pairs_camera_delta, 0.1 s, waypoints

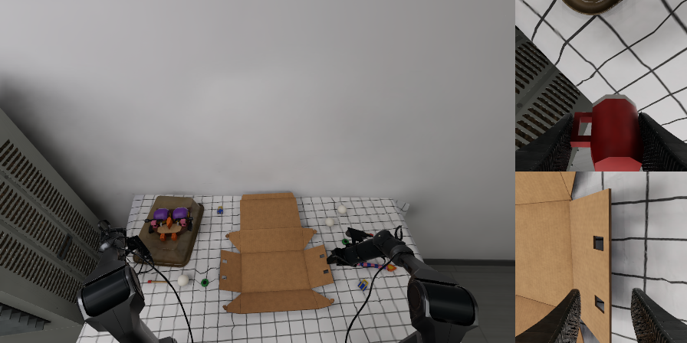R 280 326 871, -47 51 72, 88 29 38, 36. L -497 340 838, -37 67 65, 70 66 -27, 45. Camera 936, 0 -69 -73

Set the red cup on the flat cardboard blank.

R: position x=+0 y=+0 z=+1 rotation rx=-0.1 ry=-0.5 rz=+0.4 grip=+1 | L: position x=+9 y=-72 z=-6 rotation rx=+18.3 ry=-4.0 rz=+8.2 grip=-5
